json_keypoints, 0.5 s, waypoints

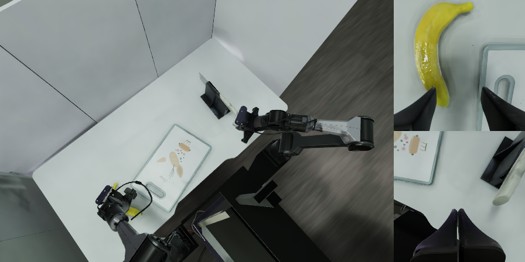R 182 -195 184, 40 21 -89, 47 -88 1, 0. L 254 361 78, 4 0 -100, 28 -96 2, 56. Camera 75 134 1095, 22 -19 -96, -64 -77 0
{"right": {"points": [134.1, -219.5, 291.3, 177.7, -185.8, 184.2, 187.2, -203.4, 184.4]}, "left": {"points": [249.0, 361.9, 197.8, 264.2, 324.9, 78.5, 243.0, 397.8, 77.4]}}

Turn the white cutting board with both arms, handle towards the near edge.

{"right": {"points": [167.8, -90.8, 193.8, 176.3, -67.2, 76.1, 191.8, -79.9, 76.3]}, "left": {"points": [250.6, 298.3, 184.2, 234.4, 251.5, 68.4, 212.4, 324.7, 67.1]}}
